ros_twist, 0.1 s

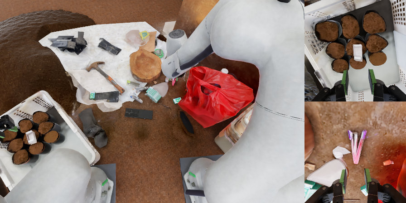R 555 -198 79, -4 -14 -99, -24 -96 14, 38. L 234 572 244, 0 0 -100, 43 -90 1, 43. Camera 69 15 883, 38 -7 -92, -8 -100 5

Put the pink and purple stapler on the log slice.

right_twist: {linear: {x: 0.000, y: -0.011, z: -0.070}, angular: {x: 0.00, y: 0.00, z: 0.00}}
right_gripper: {position: 0.038}
left_twist: {linear: {x: 0.066, y: -0.062, z: -0.008}, angular: {x: 0.01, y: -0.01, z: -0.12}}
left_gripper: {position: 0.050}
